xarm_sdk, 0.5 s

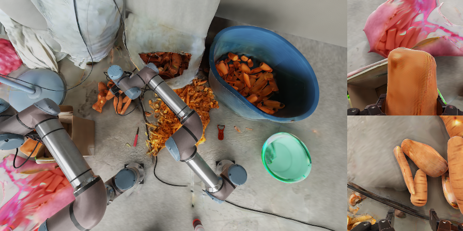R 559 340 152, 1 0 -100, 79 61 1, 58. L 227 746 377, -31 17 -93, 37 93 5, 73. Camera 143 62 1234, 22 -2 -98, -3 -100 2
right.set_servo_cartesian([559.0, 339.6, 152.1, 179.4, 0.2, 127.9])
right.set_gripper_position(560)
left.set_servo_cartesian([227.0, 746.1, 376.9, 177.0, -20.8, 159.5])
left.set_gripper_position(707)

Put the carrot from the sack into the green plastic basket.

right.set_servo_cartesian([584.0, 354.5, 62.0, 180.4, -0.1, 127.4])
right.set_gripper_position(558)
left.set_servo_cartesian([236.5, 746.9, 249.7, 182.6, -18.5, 158.7])
left.set_gripper_position(312)
